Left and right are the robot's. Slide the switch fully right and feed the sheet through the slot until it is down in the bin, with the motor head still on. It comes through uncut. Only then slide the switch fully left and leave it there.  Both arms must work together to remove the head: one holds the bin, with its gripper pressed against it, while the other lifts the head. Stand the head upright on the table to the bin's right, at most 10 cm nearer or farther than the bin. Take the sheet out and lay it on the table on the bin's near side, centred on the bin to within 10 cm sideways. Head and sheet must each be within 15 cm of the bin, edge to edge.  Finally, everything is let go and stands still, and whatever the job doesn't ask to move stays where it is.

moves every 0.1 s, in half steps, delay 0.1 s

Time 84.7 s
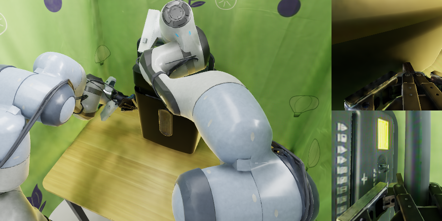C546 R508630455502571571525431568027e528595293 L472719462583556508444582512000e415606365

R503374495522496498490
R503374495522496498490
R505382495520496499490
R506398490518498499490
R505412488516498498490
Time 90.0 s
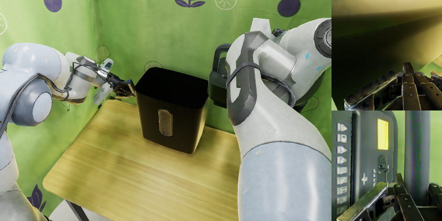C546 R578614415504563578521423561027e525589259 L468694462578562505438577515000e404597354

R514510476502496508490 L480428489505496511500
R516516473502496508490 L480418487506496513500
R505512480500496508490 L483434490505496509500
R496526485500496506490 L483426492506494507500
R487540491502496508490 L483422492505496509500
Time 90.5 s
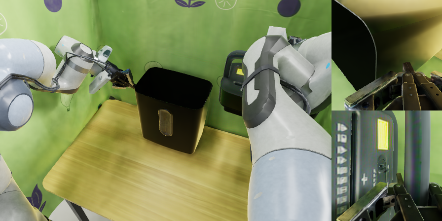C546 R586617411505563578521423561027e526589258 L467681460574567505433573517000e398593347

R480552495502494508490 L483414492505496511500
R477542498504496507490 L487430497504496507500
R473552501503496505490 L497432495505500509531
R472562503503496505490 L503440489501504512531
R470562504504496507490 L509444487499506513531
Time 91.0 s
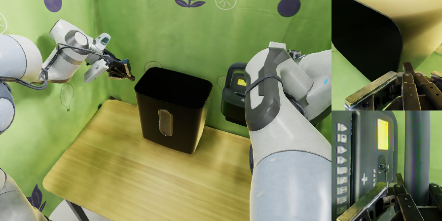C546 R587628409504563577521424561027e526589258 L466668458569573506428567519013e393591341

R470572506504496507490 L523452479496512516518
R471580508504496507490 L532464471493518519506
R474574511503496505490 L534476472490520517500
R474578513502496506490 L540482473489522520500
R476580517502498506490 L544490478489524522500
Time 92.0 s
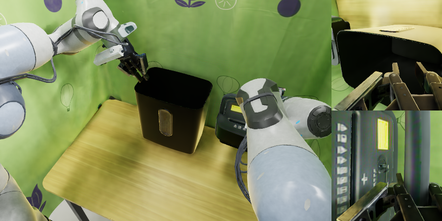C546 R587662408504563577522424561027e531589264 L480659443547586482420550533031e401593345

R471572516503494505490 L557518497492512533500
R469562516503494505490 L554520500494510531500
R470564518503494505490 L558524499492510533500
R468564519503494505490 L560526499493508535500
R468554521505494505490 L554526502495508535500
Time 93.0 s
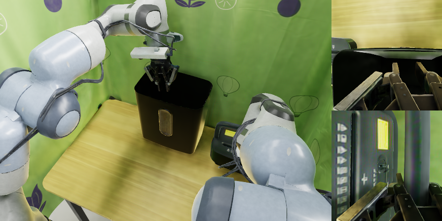C546 R586696406505566575522426564027e535591281 L500666434509594468410521538031e423607359

R475498531512492505490 L509508518503504510500
R473490532514492507490 L498502515502502506500
R473488530514492507490 L497498511
R472490526514492507490 L498500509
R472494526514492507490 L502504508
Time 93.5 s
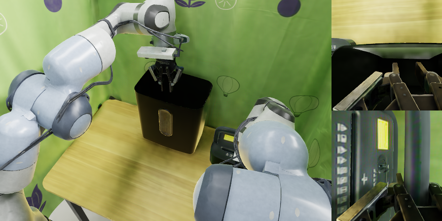C546 R587703407505566575522426564027e536593287 L500666436505595469409518538031e428612362

R471498524512492505490 L507508504
R473504522512492505490 L508508500
R472508520510492506490 L506504498
R470512518508492506490
R470516518508492506490 L499496498
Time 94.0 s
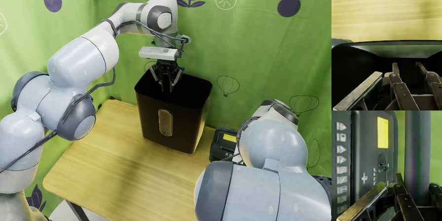C546 R587704408506564576522425562027e536593288 L501667437503595469409515539031e429613363

R469520516508492506490 L498496499
R469524516506492507490 L499496498
R469522516506492507490 L501498496
R471518516506492507490 L501498496
R471518514506492507490 L501498496
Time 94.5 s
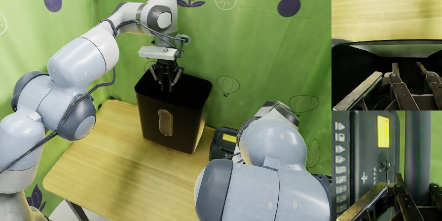C546 R587705408506564577522424561027e537594289 L500667437503595470409516540031e429613363

R471518514506492507490 L501498496
R471518514504492507490 L501498496
R471518514504492507490
R470518512504492507490
R472520510502494506490
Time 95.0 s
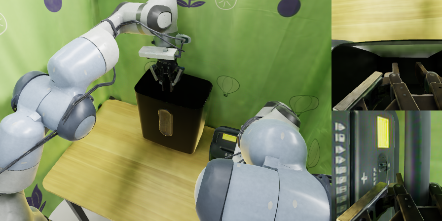C546 R587705409505563578522423560027e537594290 L501667437504595469410516539031e429613363

R473520507502494506490
R474520505499496504490
R478520502
R479520499
R481520497
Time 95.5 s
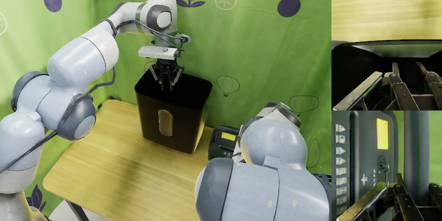C546 R586705410503561579522422559027e537594290 L501667437504595469410517539031e429613363

R481520497
R482520496
R482526496
R482532496
R484538496
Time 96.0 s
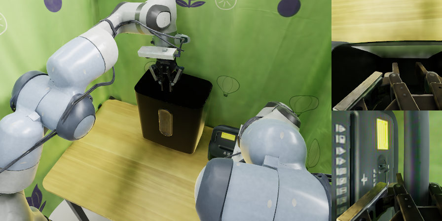C546 R585705411503561579522422559027e537594290 L500667437504595469409517539031e429613363

R484538496
R486538493497496503490
R486538493495496503490
R488540493495496503490
R487540491494498502490
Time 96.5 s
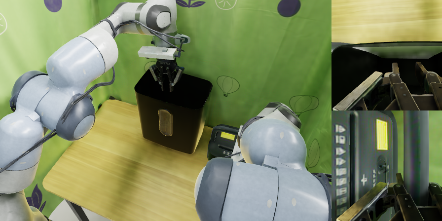C546 R585705411503560580522422558027e537594290 L501667436504595468410517539031e429613363

R487540491494498502490
R487540491494498502490
R487540491492498502490
R487540491492498502490
R490532492492498502540 L517506493498500494500
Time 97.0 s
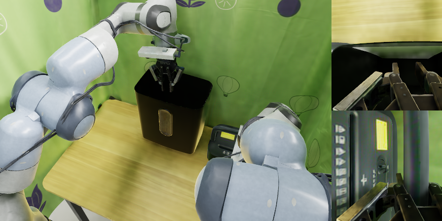C546 R585705411503560580522421558027e537594290 L501667436504595468410517539031e429613363

R492526494492498502540 L533512485495502489500
R495518495492498502540 L547516475492502484500
R501518489490500503540 L552520472489502482500
R509524479488502501534 L552520470489502482500
R513526472486502502522 L550518470489502482500
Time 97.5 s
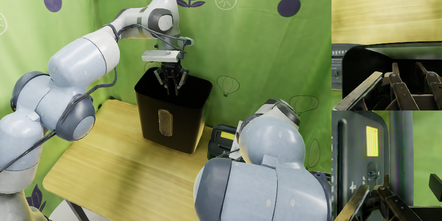C546 R583700416501557582521419555075e536594290 L509669432512593464412527539031e429613362

R512522453484502502509 L551518472489500482500
R510518435484502502500 L551518472489500482500
R510510421486504502500 L551518472489500482500
R509504409486504502500 L551518472489502482500
R507498401486504502500 L539524477491498488500
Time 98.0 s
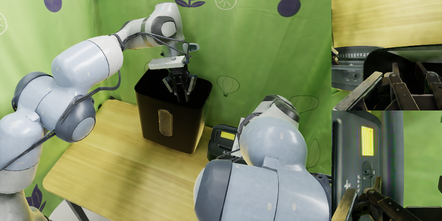C546 R584697414500558582520420557084e536593287 L519673426522588457416539537031e430613362

R504496398488504501500 L531532484491494496500
R503498396488504503500 L520540490491488505500
R501500396488504503500 L515546494490484511500
R502492398483504505500 L516550498491482515500
R503482402479504506500 L518552497492482517500
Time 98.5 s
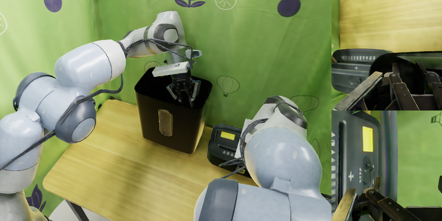C546 R584689406500558581521420557084e535590276 L521678423523586453414540531031e431613362

R501472409477504506500 L517542495493486514500
R501470417477504506500 L514532490496490509500
R502478421478506504500 L513524488498494507500
R502500431482506503500 L511516489497494505500
R498510436484504502500 L511510487499496504500
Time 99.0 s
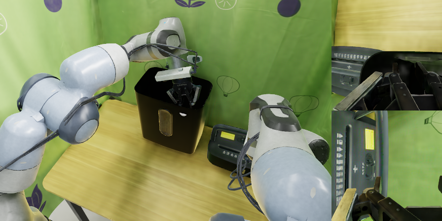C546 R585677399498564576524426563084e533589264 L522683422521585452411537526031e432615362

R497518443484502502500 L508508492499496504500
R500518446484504502500 L506506492
R501518450484504502500 L507506494501494504500
R499518451486504502500 L505506495501494504500
R499520451486504502500 L504504493
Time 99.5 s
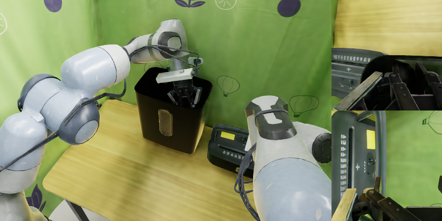C546 R584674397497567574524428565084e531589259 L522684421521585452411537526031e432615362

R499520451486504502500 L502502493
R499522451486504502500 L502500491
R498526455485504500500 L502500493
R499532457487504499500 L502500493
R499536459487504499500 L502500493
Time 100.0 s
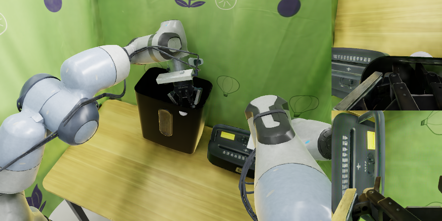C546 R584671396496568573525430567084e530589257 L522684420521585452411537526031e432614361

R500540461487504499500 L502500493
R502540460487504499500 L500500494
R502540460489504499500 L500500494
R499534465492504500500 L498500494
R498520476494502500500 L499500496
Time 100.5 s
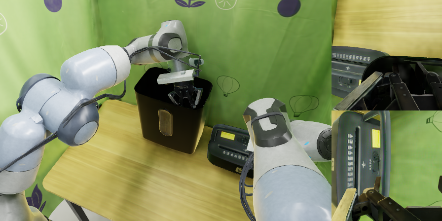C546 R584675392497571571526432569084e529589256 L523684420521586453410535524031e432614361

R498508486
R499498496
R501496502
R503498505
R503500505
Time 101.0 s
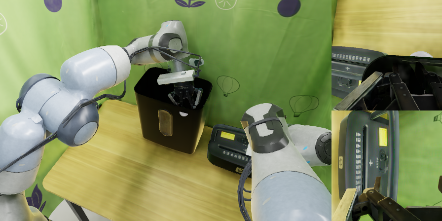C546 R584675390497572570526433570084e528589255 L523684420521586453409535524031e432614360

R503500505
R503500505
R503500505
R503500505
R503500505
R503500505
R503500505
R503502503
R503502503
R503504503
R503504503
R503504503
R503504503 L500500500500502500468
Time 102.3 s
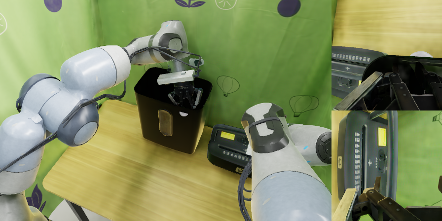C546 R584675390497572570526433570084e528589255 L523684420521586453409535524031e432614360

R503504503 L500500500500502500468
R502504501 L500500500500502500469
L500500500500500500484
hold
hold
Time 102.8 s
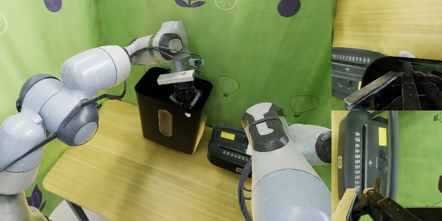C546 R584676391497572569526434570084e528589255 L522684419520586453409535524000e432614360

hold
hold
hold
hold
hold
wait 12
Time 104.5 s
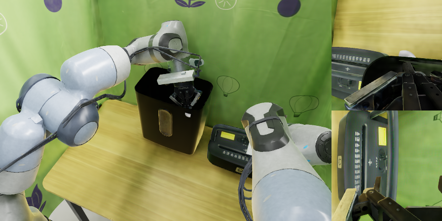C546 R584676391497572569526433570084e528589255 L523684419521586453409535524000e432614360

hold
hold
hold
hold
hold
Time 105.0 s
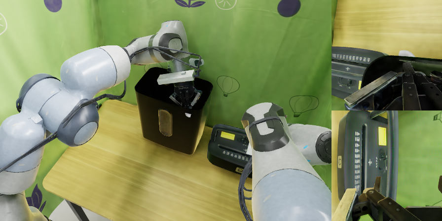C546 R584676391497572569526433570084e528589255 L523684419521586453409535524000e432614360

hold
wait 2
L502502508500502500531
L504502514499504498531
L505504517501506498531
L505508519501506498518
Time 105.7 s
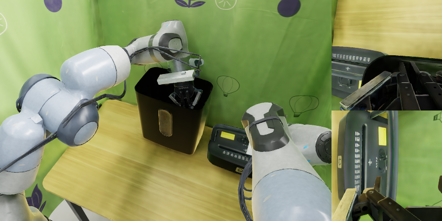C546 R584676391497572569526433570084e528589255 L523684420521586453410535524025e432614360

L507514517500506500506
L507518517
L508522516
L508518514
L508516514
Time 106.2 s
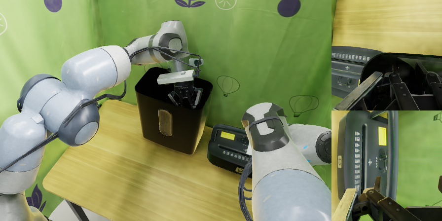C546 R584676391497572569526433570084e528589255 L523685420521586453410535524031e433614361

L506510515
L506508515
L506508513
L506508513
L505508511
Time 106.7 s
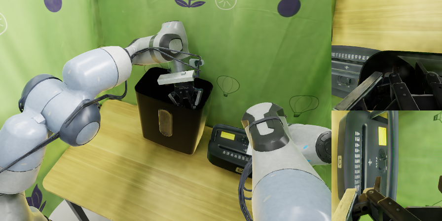C546 R584676391497572569526433570084e528589255 L523686421521586453410535525031e433616362

L504504507
hold
L502496499
L499494498
L499494496
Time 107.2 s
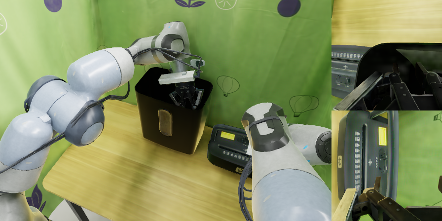C546 R584676391497572569526433570084e528589255 L524687423519586453410535527031e434618363

L499496496
L497498497
L497498497
L497498497
L497500497
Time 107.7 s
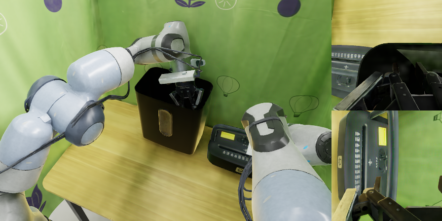C546 R584676390497572569526433570084e528589255 L524686423519586453410535527031e434618363

L497500497
L499500496
L499500496
L499500496
L497500497
L497500497
L497500497
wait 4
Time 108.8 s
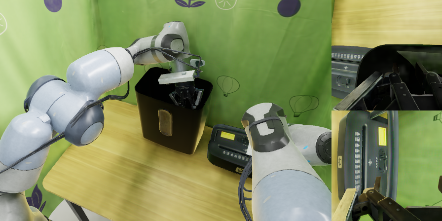C546 R584676390497572569526433570084e528589255 L523686422520586452410535526031e434618363

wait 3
L502502501
L501502498
L500500494
L497500490
L496500486
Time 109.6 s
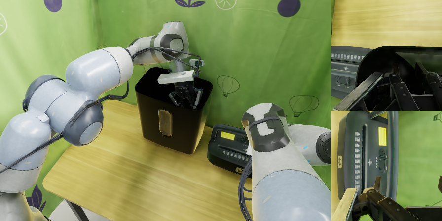C546 R584676390497572570526433570084e528589255 L523686422520586452410535526031e434617363

L496500485
L494500485
L495500489
L494500493
L495500497
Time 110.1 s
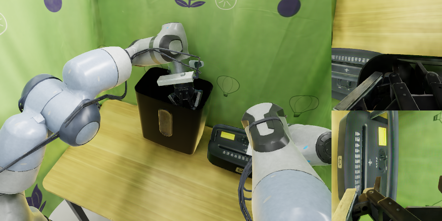C546 R584676390497572570526433570084e528589255 L523686420521585452410536525031e433615361

L495500497
L497502497
L497502497
L497502497
L497502497
L497502497
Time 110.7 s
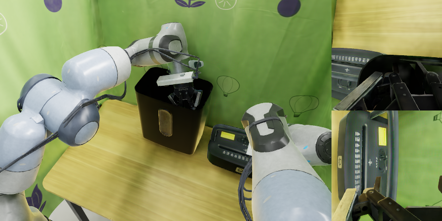C546 R584676390497572570526433570084e528589255 L522686419521585452410536526031e432614361

L497502497
L498502499
hold
hold
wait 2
L498500501500500500469
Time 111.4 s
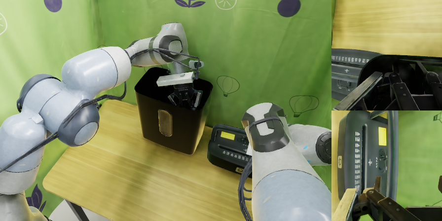C546 R584676390497572570526433570084e528589255 L522686419520586453410536526031e433614360

L498500501500500500469
L498500501500500500469
L498500501500500500484
hold
hold
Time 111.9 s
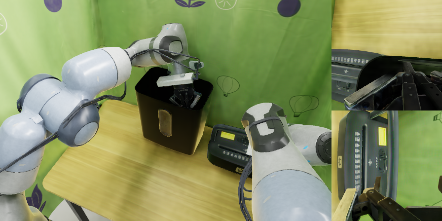C546 R584676390497572570526433570084e528589255 L522686419520586452410535526000e433614360

hold
hold
hold
hold
hold
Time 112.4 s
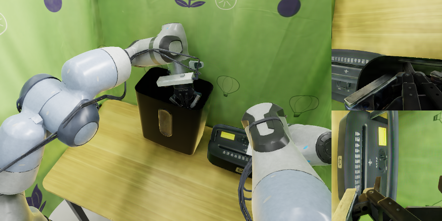C546 R584676390497572570526433570084e528589255 L522686419520586453410535527000e432614360

hold
hold
hold
hold
L500500508
L500500515
